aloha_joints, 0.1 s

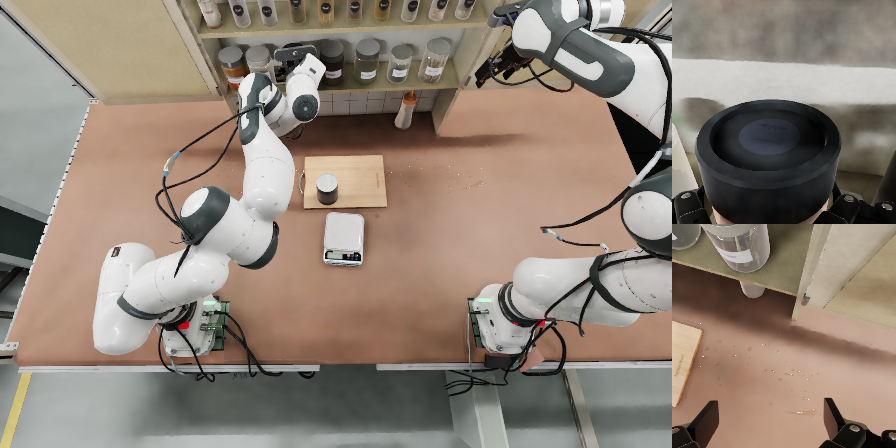R joints -21 -1 28 -105 4 113 -12, 595 -429 411, 18 6 -98, 32 -95 0, 84. L joints 97 -63 -109 -94 -6 171 -60, 778 163 325, 91 16 -39, 17 -99 -1, 81. Camera -92 24 1048, 36 1 -93, -1 -100 -1
[1.689, -1.101, -1.900, -1.639, -0.103, 2.990, -1.042, 0.96, -0.364, -0.026, 0.492, -1.826, 0.062, 1.980, -0.207, 1.00]

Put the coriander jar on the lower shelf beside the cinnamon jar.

[1.688, -1.134, -1.889, -1.631, -0.112, 3.004, -1.067, 0.70, -0.364, -0.026, 0.492, -1.826, 0.062, 1.980, -0.207, 1.00]
